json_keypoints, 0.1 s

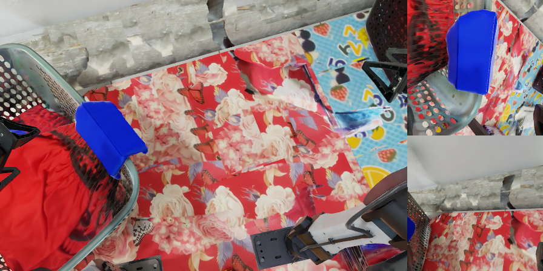R 299 -389 488, 79 52 -32, 38 -83 -42, 98. L 268 294 454, 36 -43 -83, 48 -67 56, 97. Camera 58 1 1009, 30 -6 -95, -20 -98 0
{"right": {"points": [204.1, -451.4, 526.9, 276.5, -339.9, 512.6, 320.9, -437.7, 463.3]}, "left": {"points": [224.6, 346.2, 553.5, 295.9, 255.1, 486.9, 239.3, 333.7, 421.5]}}

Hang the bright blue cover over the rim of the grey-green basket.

{"right": {"points": [204.1, -451.5, 526.9, 276.5, -339.9, 512.6, 320.9, -437.7, 463.2]}, "left": {"points": [222.1, 341.9, 558.7, 294.2, 251.0, 492.2, 237.1, 330.3, 426.3]}}
